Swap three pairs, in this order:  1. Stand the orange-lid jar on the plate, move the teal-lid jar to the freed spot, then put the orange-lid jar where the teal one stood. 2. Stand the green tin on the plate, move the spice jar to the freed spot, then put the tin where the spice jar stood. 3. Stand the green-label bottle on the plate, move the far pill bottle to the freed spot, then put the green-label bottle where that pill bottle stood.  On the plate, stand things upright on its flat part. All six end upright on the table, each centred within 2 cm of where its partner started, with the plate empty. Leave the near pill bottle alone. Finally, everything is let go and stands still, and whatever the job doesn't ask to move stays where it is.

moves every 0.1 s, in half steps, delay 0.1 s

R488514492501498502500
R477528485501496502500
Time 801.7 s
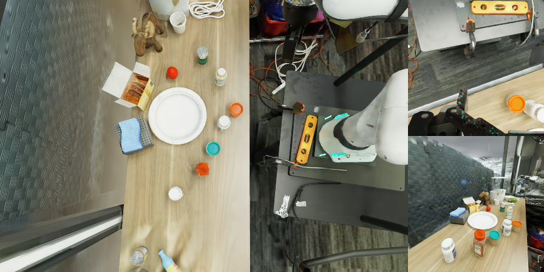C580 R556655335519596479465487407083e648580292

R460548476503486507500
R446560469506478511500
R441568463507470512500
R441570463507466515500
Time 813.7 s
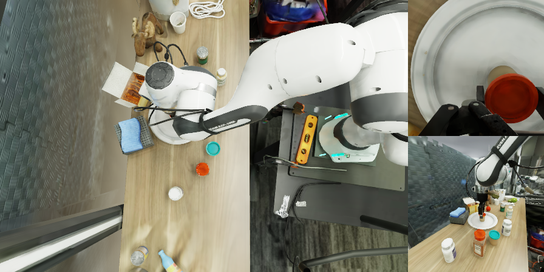C580 R472723310500600501531501405055e574597297

R503502500500498500524
R504500502500498500516
R504498502500500500508
R504498502
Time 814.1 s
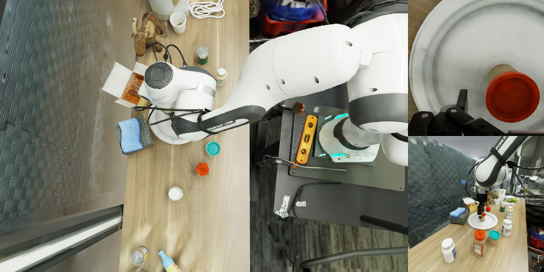C580 R472724310500600500532500405083e573598297

R504498502
R504498502
R504498502
R504498502
R504498502
R504498502
R503498500
R504498499
R504498499
R504498499
R506472498
R508446494
R523428481500496500500
R544418465500492497500
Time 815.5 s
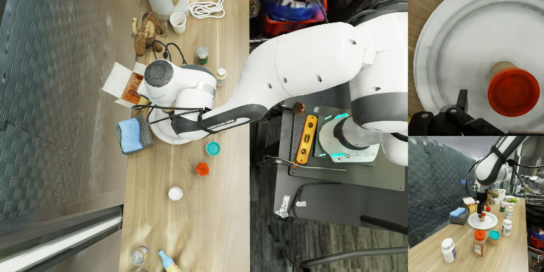C580 R471721310499600500532500405083e575597297

R567430449501482494500
R579444439501472494500
R589462435503466495500
R593476437503464495500
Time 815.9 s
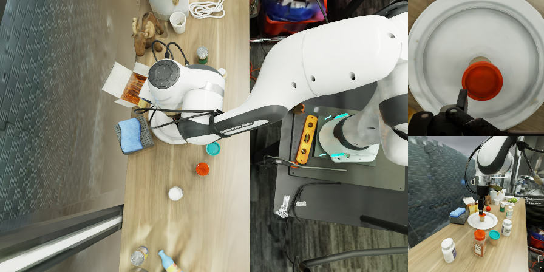C580 R476712303498600498539499408083e583591296

R593484440505462496500
R590488443506460498500
R586492444506460501500
R580496443506460501500
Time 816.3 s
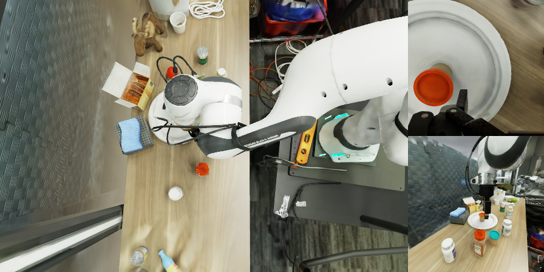C580 R488710292501600498556498417083e591586294

R558496463504472502500
R552500468505474503500
R545502473505476503500
R544504472505476503500
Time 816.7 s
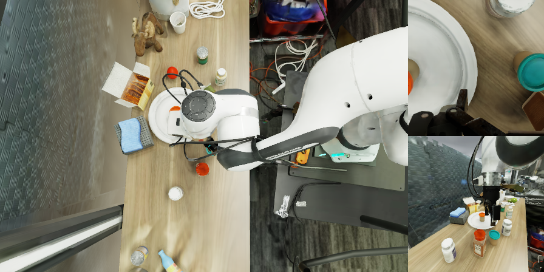C580 R497710285501600498567497426083e597583292

R532502479505482503500
R524504485505488503500
R518508491505492503500
R515512493504494502500
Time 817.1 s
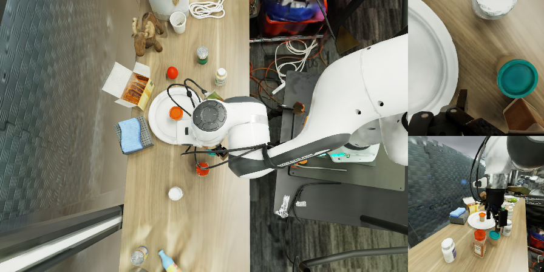C580 R502712280501600498572498431083e600582291

R512512493504494502500
R511510494504494502500
R508510494504494502500
R507510492504494502500
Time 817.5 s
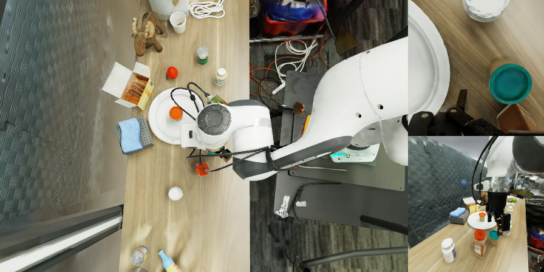C580 R504714279501600498573498432083e601582291

R505510493504496502500
R502506496504496502500
R499502498504496502500
R497500500504498502500
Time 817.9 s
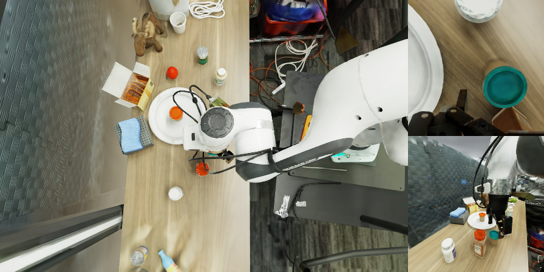C580 R506716278501600498574498433083e601582291

R494498499
R494498499
R494498499
R496498501
hold
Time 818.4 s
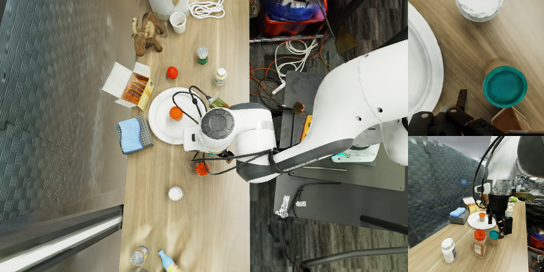C580 R506716278501600499575499434083e601582291

hold
hold
hold
hold
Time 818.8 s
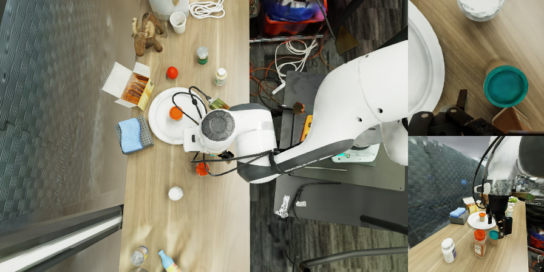C580 R506716278500600500575500434083e601582291

R500518500
R502536499
R502548499
R503556500
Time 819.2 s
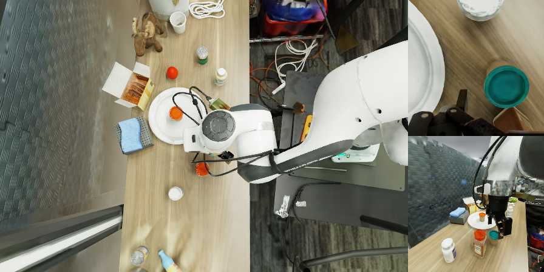C580 R506717278500600500575500434083e600582291

R500546500
R498532501
R498518501
R498510501
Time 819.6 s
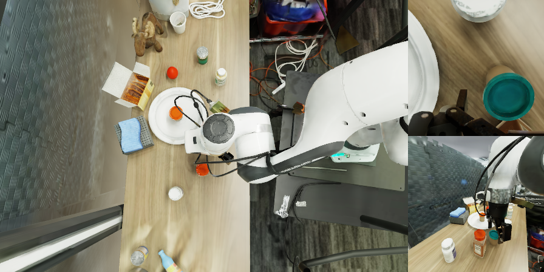C580 R506723278500600500575500434083e597583290

R497508503
R498508501
R498508501500500500460
R498506501500500500460
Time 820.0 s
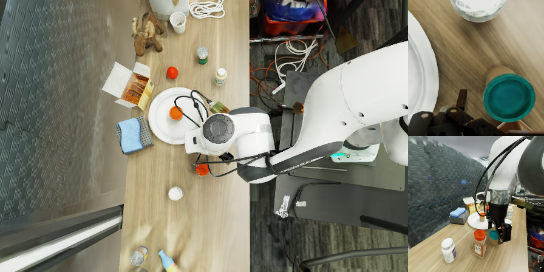C580 R506723278500600500575500434081e596583290

R498504501500500500460
R498500501500498500460
R497498500500498500460
R497498500500498500460
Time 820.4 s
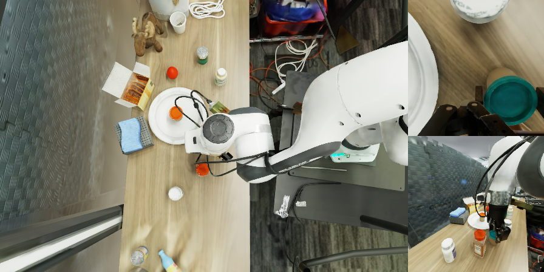C580 R506724278500600500575500434053e595584290

R499486498500498500460
R499474498500500500460
R499452498500500500460
R501432502
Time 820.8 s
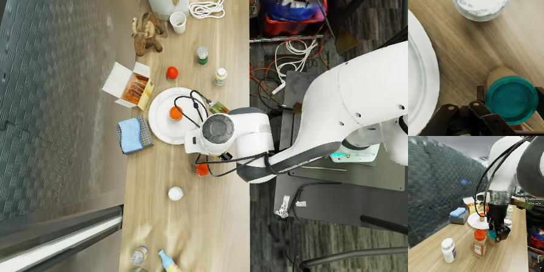C580 R505723278499600500575500434051e596584290

R507438502
R511450501
R516466500
R516478500
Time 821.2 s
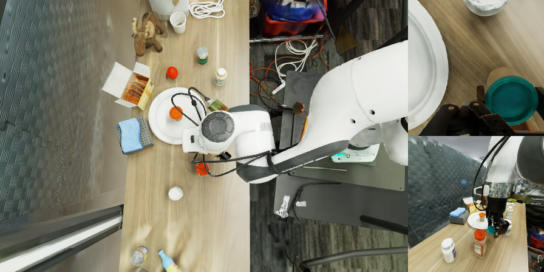C580 R504718278498600500575501434051e599582291

R513486500
R509490498
R506496498
R503500497
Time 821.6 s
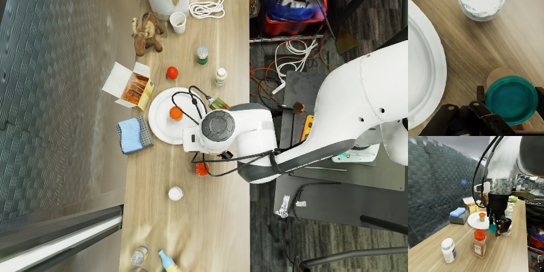C580 R505715278500600500575500434051e601582291

R503502497
R503502497
R503502497
R503502497
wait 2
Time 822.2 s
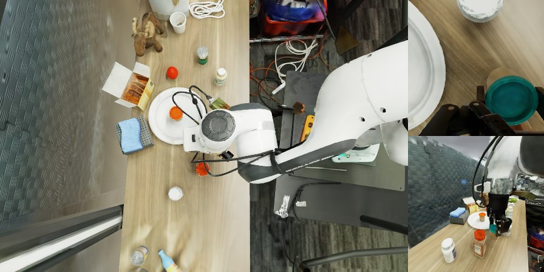C580 R506715278500600500575500433051e601581291

hold
hold
hold
R498478501
R501456504
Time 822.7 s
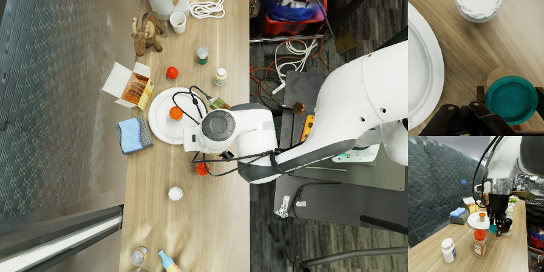C580 R506715278500600500575500433051e602581291

R509424518
R519400533
R528402554
R535412569
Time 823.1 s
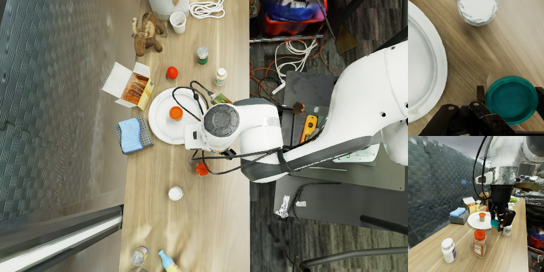C580 R507706280500600500575500434051e608580291

R544438580
R550458583
R552474587
R552482587
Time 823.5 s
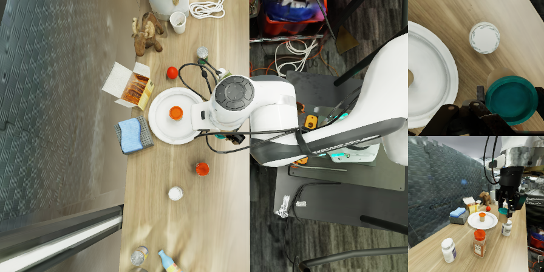C580 R512696290500600499575500434051e620578293

R553486588
R552488589
R552500589
R551512592
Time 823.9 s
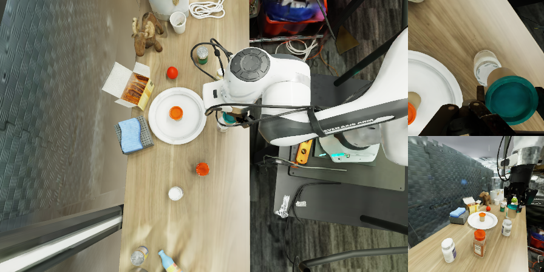C580 R520694302500600498575499433051e627577294

R542540577
R530562563506498501490
R512582544507498502490
R501594530508498501490
